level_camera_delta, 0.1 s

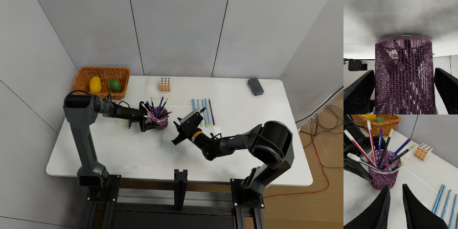R 16 780 452, -55 37 75, 73 -21 65, 18. L -91 863 520, 86 49 11, -13 2 99, 84. Camera 916, -1 85 53, 100 1 0

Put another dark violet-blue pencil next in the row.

R480484495503494502501 L500500500500500500494
